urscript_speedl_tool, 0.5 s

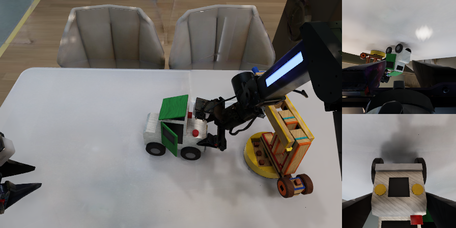R 92 613 444, -63 77 10, -15 1 -99, 74. L -309 526 257, 69 60 40, -58 13 80, 52. Camera 702, 0 76 64, 100 0 0

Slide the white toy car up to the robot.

speedl(in_tool([0.000, 0.001, 0.001, 0.00, 0.00, 0.00]), a=5) # right
rq_move(0) # right
speedl(in_tool([0.000, 0.000, 0.000, 0.00, 0.00, 0.00]), a=5) # left
rq_move(98) # left
